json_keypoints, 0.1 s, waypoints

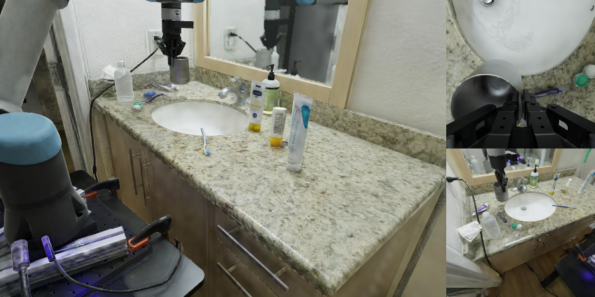R 640 388 165, -6 0 -100, -100 0 6, 5. Camera -92 -575 379, 66 60 -46, 68 -73 2
{"arm": {"points": [646.7, 387.6, 284.6, 652.3, 387.7, 164.1, 626.8, 387.7, 165.6]}}

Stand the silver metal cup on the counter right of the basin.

{"arm": {"points": [646.2, 387.6, 288.8, 649.6, 387.4, 168.4, 629.4, 387.4, 169.6]}}
